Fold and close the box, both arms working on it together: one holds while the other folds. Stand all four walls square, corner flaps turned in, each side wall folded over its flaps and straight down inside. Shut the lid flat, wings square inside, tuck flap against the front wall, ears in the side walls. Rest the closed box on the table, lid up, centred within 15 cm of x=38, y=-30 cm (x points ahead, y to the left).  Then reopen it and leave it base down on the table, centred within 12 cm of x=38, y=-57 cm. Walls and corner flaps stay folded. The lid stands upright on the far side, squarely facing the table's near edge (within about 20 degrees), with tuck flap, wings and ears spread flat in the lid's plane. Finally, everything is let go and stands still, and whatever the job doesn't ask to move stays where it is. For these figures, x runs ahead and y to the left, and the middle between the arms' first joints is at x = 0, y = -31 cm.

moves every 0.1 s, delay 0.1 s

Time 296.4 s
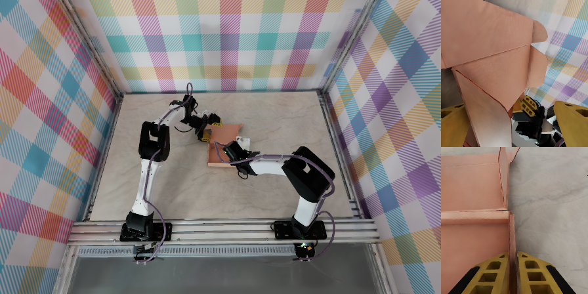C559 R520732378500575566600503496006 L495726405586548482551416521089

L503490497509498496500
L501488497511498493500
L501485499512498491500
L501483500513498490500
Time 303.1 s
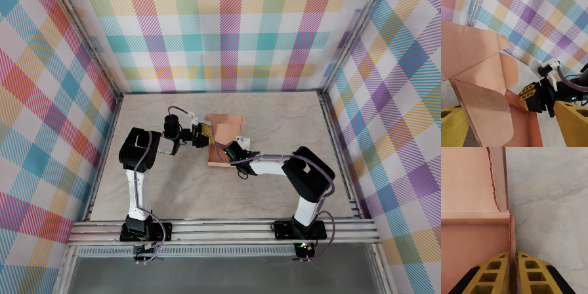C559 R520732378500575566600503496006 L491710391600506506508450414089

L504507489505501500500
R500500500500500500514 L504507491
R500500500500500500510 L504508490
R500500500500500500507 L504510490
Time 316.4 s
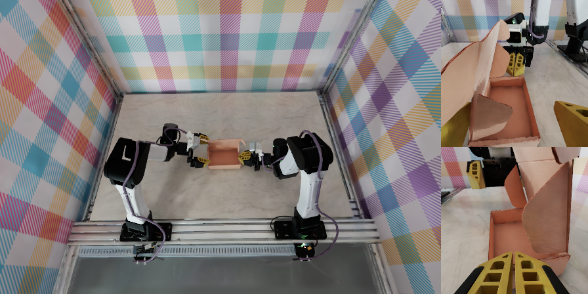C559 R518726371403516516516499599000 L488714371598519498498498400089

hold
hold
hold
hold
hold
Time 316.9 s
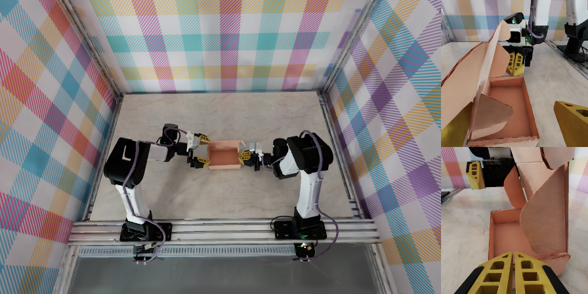C559 R518726371403516516516499599000 L488714371598519497498498400089

hold
hold
hold
hold
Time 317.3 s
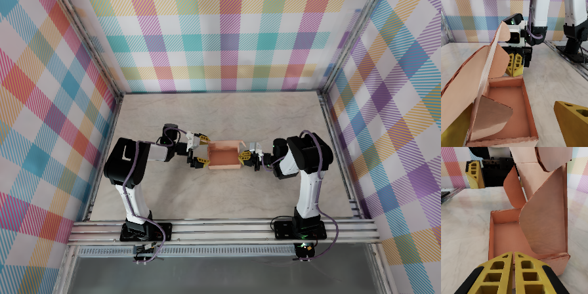C559 R518726371403516516516499599000 L488713371598519497497498400089

R505495501499498499500
R509490502498495499500
R523489500498496499500 L501502495500496502500
R536488496499497499500 L501503489501493504500
R543492490501496498500 L501505489501493507500
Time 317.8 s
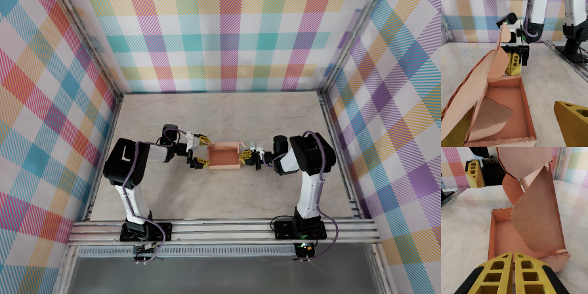C559 R523727372403520514515505599000 L487714368598520498498496400089

R541492483503492498500 L503505495503495509500
R527492474505487498500 L503508499503496510500
R516494465505485497500 L501514496501496512500
R505497460503484497500 L501519494500497514500
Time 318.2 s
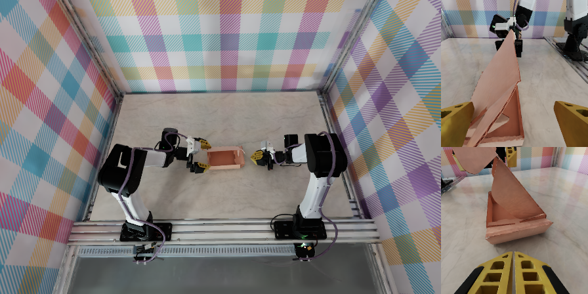C559 R533730371405528510512504599000 L488714365597525500501497400089

R499499464502486498500 L500521492500497515500
R498499475502490499500 L499520494500498513500
R497499485503495499500 L498520495500498514500
R494497491503497499500 L498521496500498514500
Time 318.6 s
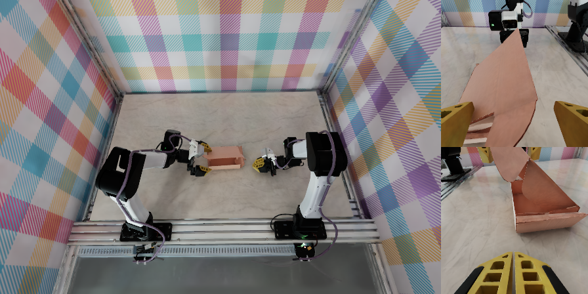C559 R534733361406534498499504600000 L488717362593535501502497400089

R493496495503498499500 L499519497501498514500
R495494497504499500500 L500517499501499513500
R498491501505501502500 L499515501502499511500
R499489502505501503500 L499513503502499510500
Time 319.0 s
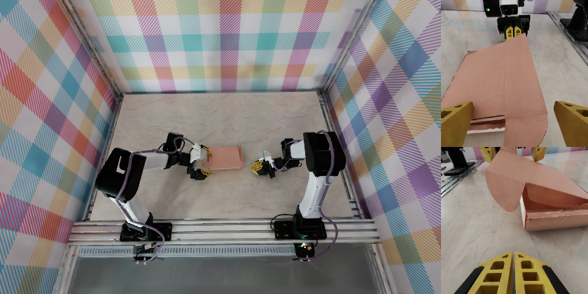C559 R533735359407537495497505600000 L488722359589545500502495400089

R499488503505501503500 L500509505503499508500
R499487504505501503500 L501508506503499506500
R499487504505501504500 L501507507503499504500
R499487503505501504500 L501506507503499503500
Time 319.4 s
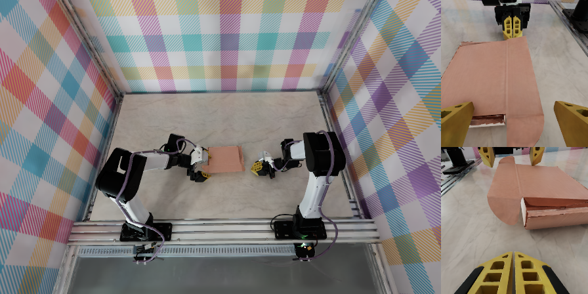C559 R533735359407537496497505600000 L488724358587549500503495400089

R499488503504501504500 L501505507503499503500
R499491502502501503500 L502505507503499503500
R499494501501500503500 L502505507503500503500
R499496500 L502504507503500502500
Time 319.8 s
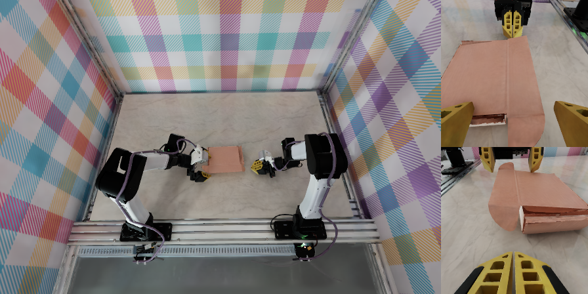C559 R533733360407536497498501600000 L488725359587549500503496400089

R499498500 L502504507503500502500
L502504506502500502500
L502503506
L501502505
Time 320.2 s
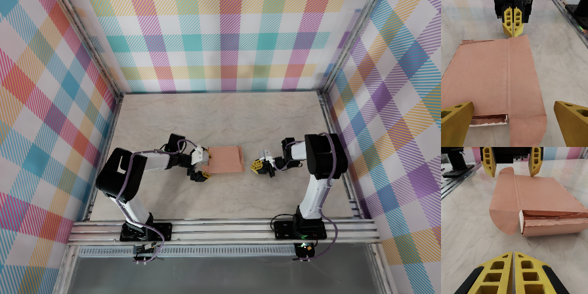C559 R532732360406534497498501600000 L488725360586551501503498400089

L500502503
hold
hold
hold
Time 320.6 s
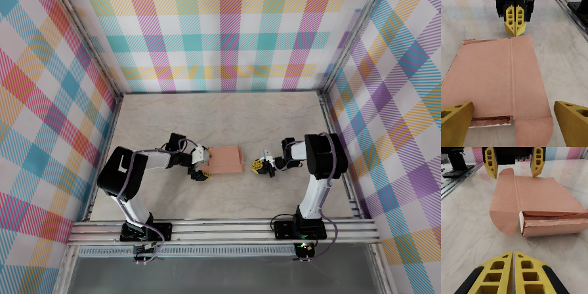C559 R532732360406534497498501600000 L488726360586551501503498400089

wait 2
R506495503500499499514 L500495498
R511490506500498498507 L500490498
R514486509499496497507 L500486492
R517486507498496496500 L500482487
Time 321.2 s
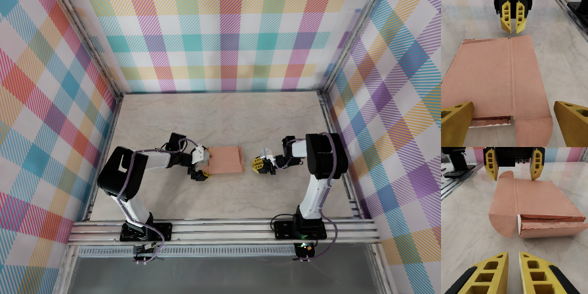C559 R534728363406534497496497600007 L488725360586552501503497400089

R513494500493504494506 L500481484505499501500
R509503494488513493500 L500485481508498502500
R506507493486520492506 L499494481510496505496
R506502505491525491505 L499500486514495507500
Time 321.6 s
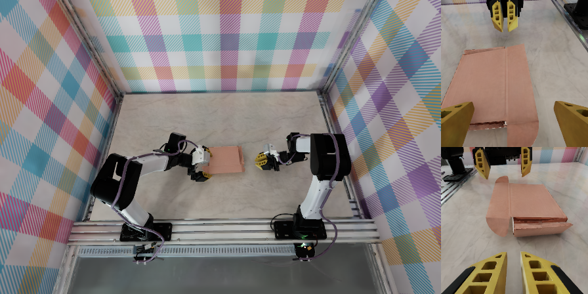C559 R537726362407536500501502600014 L489720357585552503502504400089

R507500517494528491507 L499499493518493507492
R507501522494530491500 L499497496520493507494
R507501524494531492506 L498496498522492506491
R506499524495531492500 L498495500523492506494
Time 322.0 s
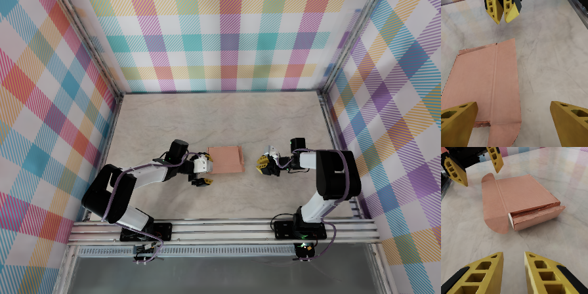C559 R538726361412544519527513595023 L490722352580559515502521402078

R507497525496532492506 L498495501523492506492
R508496525496533492500 L498494502524492506495
R510496524496534492506 L498493503525492505492
R511496524497535492500 L497493503526492505494
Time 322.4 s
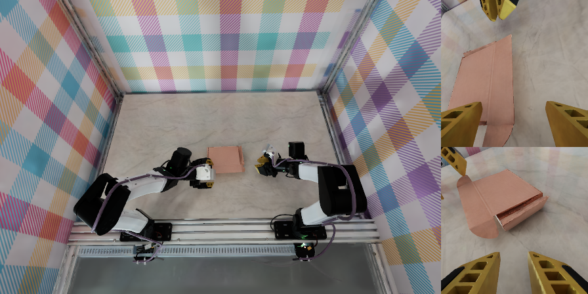C559 R538726363423553535550517585030 L490723349574561528503539408068

R513496524497536492506 L497492504526492505492
R514495523498536492500 L497490505527491505495
R515495523498537493506 L497488505527491504492
R517495522498538493500 L496487506527491504494
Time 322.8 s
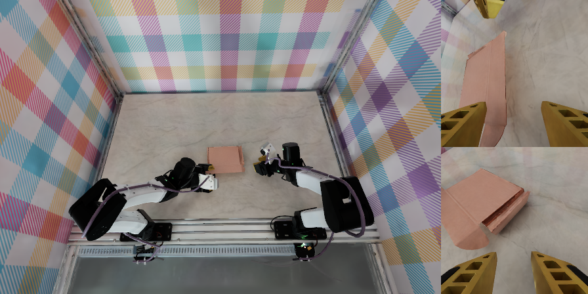C559 R537725365436560548569518570037 L491724347569561540500555416059

R518495521497538493506 L496487508526491503491
R520495519497539492505 L497487509525490502494
R520492520498537493507 L498491512522490500492
R518487523501534494500 L498496513518491500495
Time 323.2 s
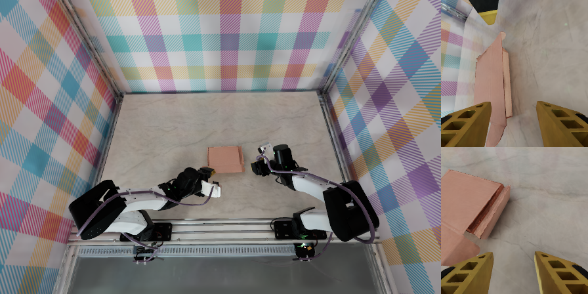C559 R538728365457571556587516546046 L493724346563555554497572431047

R518483524503531495500 L496498514514491499500
R515484521505524496500 L496493511511493497500
R514486519504523496500 L498491509511494496494
R513488517504522496500 L499494508510494497494
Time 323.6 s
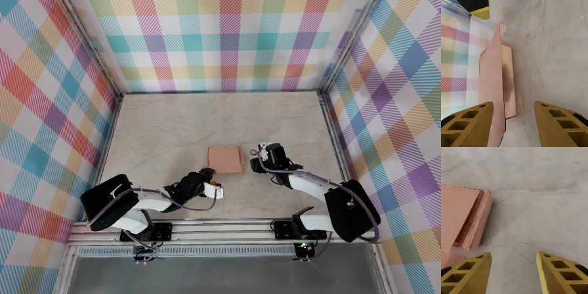C559 R541726368472574561595513528048 L493726348559552562497578437042

R511487518504523495500 L499498506510494498500
R511489518504522495500 L498498506509494498500
R511491516504518496500 L497493506508495496500
R511491515505514497500 L495490505507496495500
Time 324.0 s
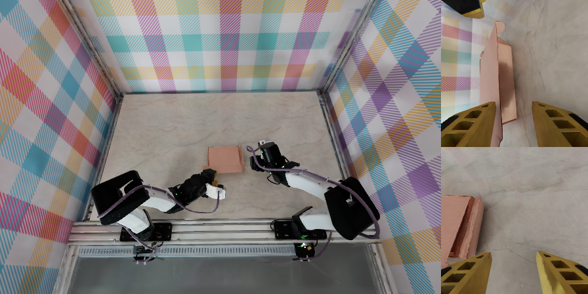C559 R541725369482576562598510516048 L494728349556551565496580441040

R510491514506511498500 L495489504505496495500
R507490514506509498500 L494491503504496496500
R506489515507508498500 L494493502504496496500
R505490513506507498500 L494493502503497496500
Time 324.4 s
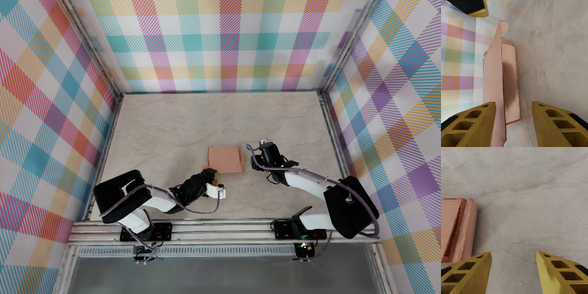C559 R542725369485576563599510512048 L494727350557549567497582442040

R504492510505505498500 L496493501503497497500
R503494507504503499500 L499493502502498497500
R501496506503502500500 L500493502502499497500
R500497504 L500495501
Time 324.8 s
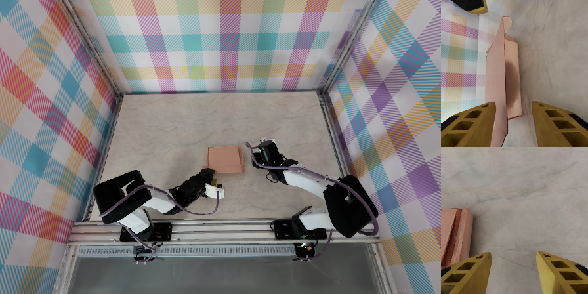C559 R544724371490575566599507507048 L493727350556546569500583444040

R499498503 L500497500
R499498502 L500498500
hold
hold
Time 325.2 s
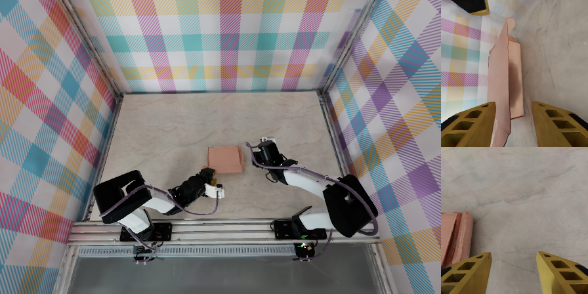C559 R544723372490573567600508506048 L493726350556545569501584445040

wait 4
L504501505
L507502511
L511503516
L515502521
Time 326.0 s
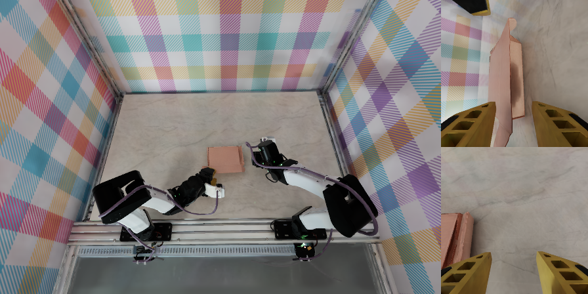C559 R543723372490573567600508506048 L493726351556545570501584445040

L519500522
L520499522
L515497517
L511494512
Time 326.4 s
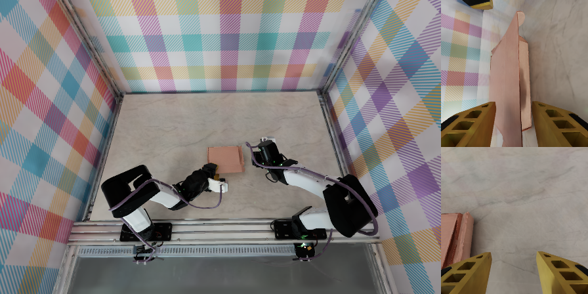C559 R543723372490573567600508506048 L496726357555545571503583445040

L508490508500503501493
L507487507499503501493
L506483507499502501494
L505482507498502502500
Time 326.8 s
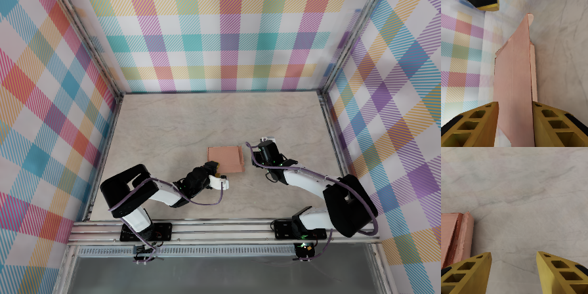C559 R543723372490573567599508507048 L497723358556544570504583445032

L504483507497502502492
L503484509495502503493
L503484509494502503491
L503483509493502503494
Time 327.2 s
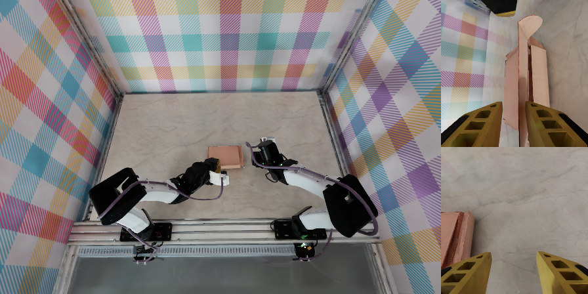C559 R543723372489573567599508507048 L497717360556544570505583444023

L503485510489503502492
L502487511485503502495
L501488511481502501493
L501489509479503501495
